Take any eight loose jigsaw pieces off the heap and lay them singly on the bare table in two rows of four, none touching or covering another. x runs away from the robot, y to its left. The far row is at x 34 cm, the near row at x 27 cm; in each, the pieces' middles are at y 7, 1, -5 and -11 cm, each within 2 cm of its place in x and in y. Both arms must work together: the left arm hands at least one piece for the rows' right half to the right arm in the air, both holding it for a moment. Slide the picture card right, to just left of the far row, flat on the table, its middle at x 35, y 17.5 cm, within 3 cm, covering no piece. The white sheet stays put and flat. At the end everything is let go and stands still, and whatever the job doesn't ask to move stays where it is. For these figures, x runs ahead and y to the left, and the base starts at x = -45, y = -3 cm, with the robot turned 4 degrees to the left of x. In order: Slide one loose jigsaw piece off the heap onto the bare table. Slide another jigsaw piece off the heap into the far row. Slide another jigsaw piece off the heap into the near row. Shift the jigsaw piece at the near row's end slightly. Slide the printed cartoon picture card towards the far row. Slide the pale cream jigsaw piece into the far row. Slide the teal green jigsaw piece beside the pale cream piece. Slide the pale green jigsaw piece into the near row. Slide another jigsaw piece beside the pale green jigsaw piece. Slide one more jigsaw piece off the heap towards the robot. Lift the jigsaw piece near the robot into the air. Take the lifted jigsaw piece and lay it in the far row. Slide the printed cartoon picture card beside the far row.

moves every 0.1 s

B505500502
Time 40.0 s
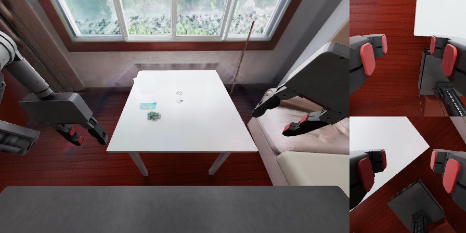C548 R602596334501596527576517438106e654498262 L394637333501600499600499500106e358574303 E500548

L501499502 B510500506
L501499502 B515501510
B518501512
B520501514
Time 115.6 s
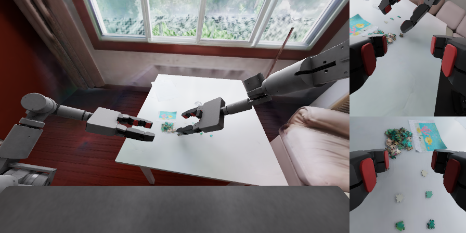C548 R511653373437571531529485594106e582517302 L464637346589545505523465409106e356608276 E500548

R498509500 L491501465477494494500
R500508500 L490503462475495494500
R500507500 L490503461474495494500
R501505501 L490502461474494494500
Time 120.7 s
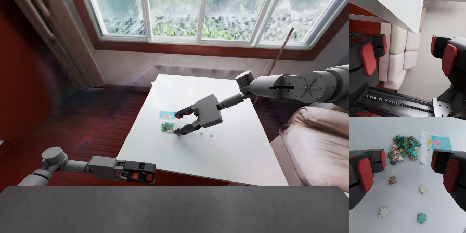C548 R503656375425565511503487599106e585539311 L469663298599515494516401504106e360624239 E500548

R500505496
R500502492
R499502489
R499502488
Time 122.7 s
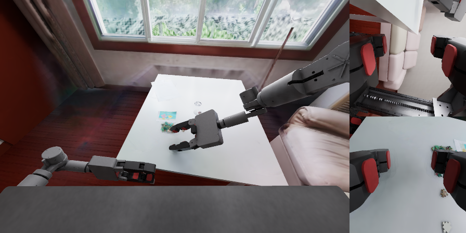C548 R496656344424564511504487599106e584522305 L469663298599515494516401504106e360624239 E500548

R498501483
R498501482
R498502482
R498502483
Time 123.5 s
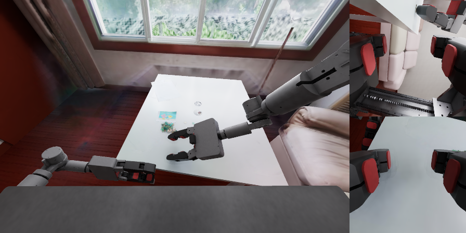C548 R493656329424564511504487599106e584518304 L469663298599515494516401504106e360624239 E500548

R498502482
R498502482
R499501484
R499502485
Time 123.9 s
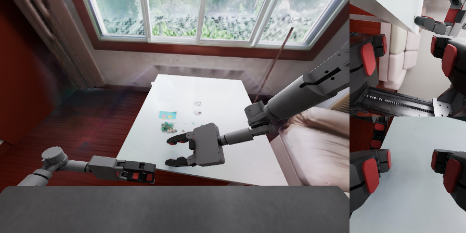C548 R492656323424564511503487599105e584517303 L469663298599515494516401504106e360624239 E500548

R500499492
R501495498
R502492500
R501489502
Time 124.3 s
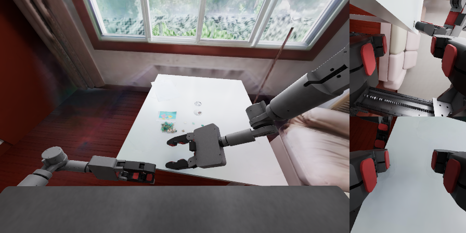C548 R493655320425565511502486599106e585515302 L469663298599515494516401504106e360624239 E500548

R507490499
R513492495
R521492491
R527490489
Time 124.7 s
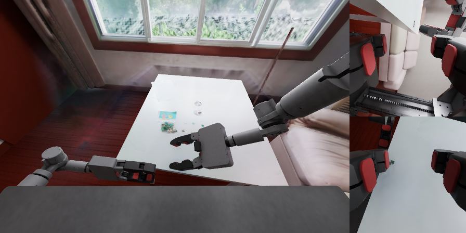C548 R498652318425565511502486599106e587511300 L469663298599515494516401504106e360624239 E500548

R522492492
R514495495
R506498498
R502499499
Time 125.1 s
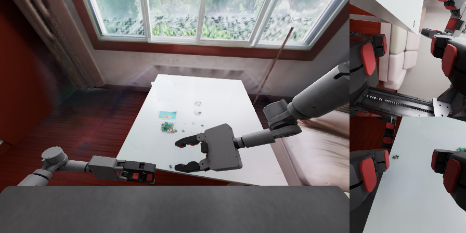C548 R504650315425565511502486599106e592509299 L469663298599515494516401504106e360624239 E500548

hold
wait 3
R496501503
R491502505
R482505511
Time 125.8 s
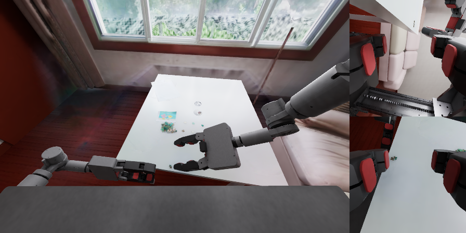C548 R503650317425565511502486599106e591509299 L469663298599515494516401504106e360624239 E500548

R475508516
R477508515
R481507511
R488507506
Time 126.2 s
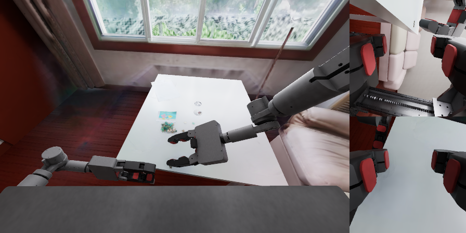C548 R493653323425565511502486599106e585513301 L469663298599515494516401504106e360624239 E500548

R495508503
R499508501
R500507500
R501505498
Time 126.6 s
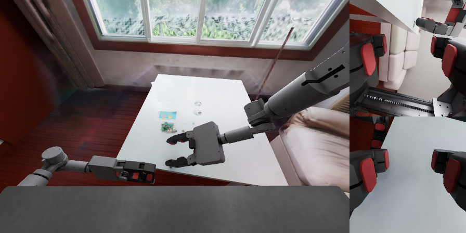C548 R492656323425565511502486599106e584516302 L469663298599515494516401504106e360624239 E500548

R503503497
R505501495
R507501493
R509501493
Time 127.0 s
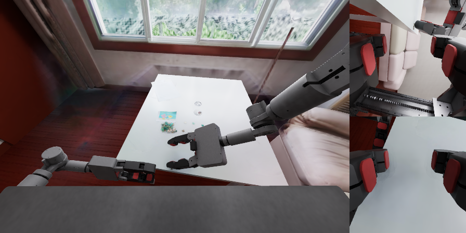C548 R494656321425565511502486599106e585516303 L469663298599515494516401504106e360624239 E500548

R509500493
R509500492
R508501493
R505498496
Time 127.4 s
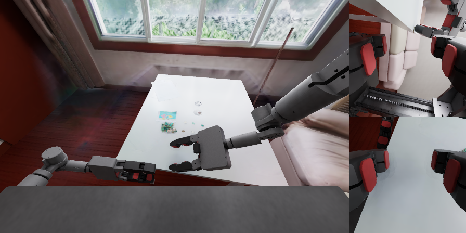C548 R497656318425565511502486599106e587515303 L469663298599515494516401504106e360624239 E500548

R502496499
R502493500
R502491499
R508490498 L505500500
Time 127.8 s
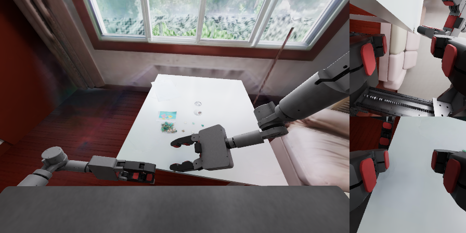C548 R499653317425565511502486599106e589513302 L469663298599515494516401504106e361624239 E500548

R515490497 L510500499
R522489494500501502500 L519499498499500500500
R526489492499503503500 L526500498
R528490488498505506500 L530500497498501500500
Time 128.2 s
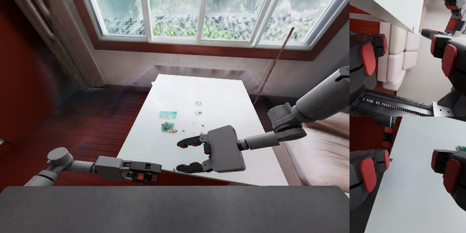C548 R508649314423563512505487599106e598512301 L478663297599515494516401505106e364626238 E500548

R529490485498507509500 L530500497
R531490483497509511500 L530500497
R533491483497509511500 L531500498
R530492484497508510500 L530500497499500500500
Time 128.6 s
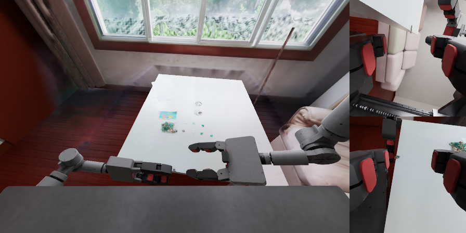C548 R521645307416552519518492598106e617522304 L491663296599515493516401506106e370628238 E500548

R526493486497507509500 L529500497498500501500
R517495490498505506500 L522500498
R511497494499503504500 L514500499
R505498497 L506500499
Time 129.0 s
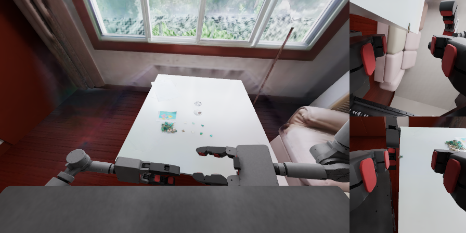C548 R527643303414545523524497597106e628530304 L499663294598516492517402507106e373630238 E500548

hold
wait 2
L500501502
L500501504
L500500504
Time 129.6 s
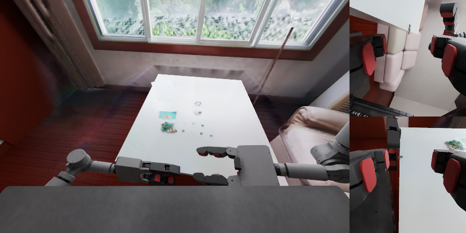C548 R528643303414545523524497597106e629531303 L499664295598516493517402508106e374630238 E500548

L500500504
L500500502
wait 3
L499499501
L499498501
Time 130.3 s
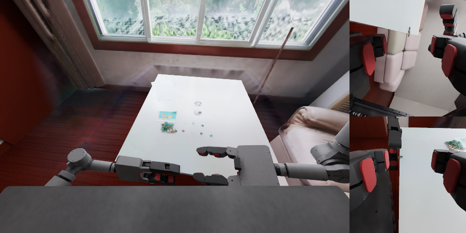C548 R528643303414545523524497597106e629531303 L499664296598516493517402508106e374630239 E500548

hold
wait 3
L500500500500500500460
L500500500500500500460
L500501500500500500460
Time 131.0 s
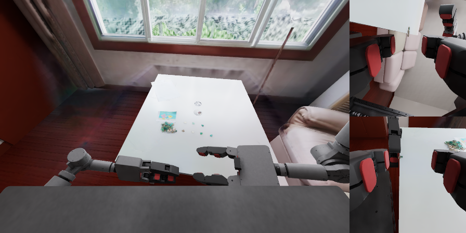C548 R528643303414545523524497597106e629531303 L499663296598516493517402508073e374630239 E500548

L500500500500500499460
L500500500500500500496
L500500500500500500492
hold
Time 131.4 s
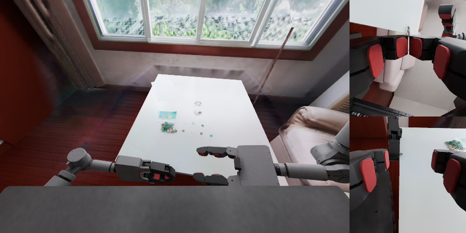C548 R528643303414545523524497597106e629531303 L499663296598516493516402508002e374630239 E500548

hold
hold
hold
hold
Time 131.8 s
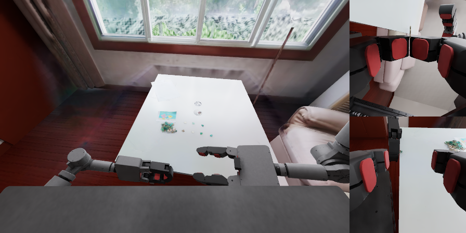C548 R528643303414545523524497597106e629531303 L499663296598516493516402508001e374630239 E500548

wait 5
L499495498
L499491495
L498483492502500500500
L498478491503501499500
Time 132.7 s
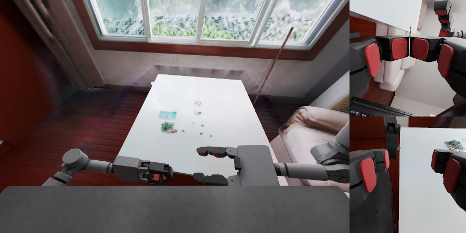C548 R528643303414545523524497597106e629531303 L498658294599515492516401505001e372629237 E500548

L498469492506501498500
L498463494509501498500
L499463494510502497500
L499465495510502497500
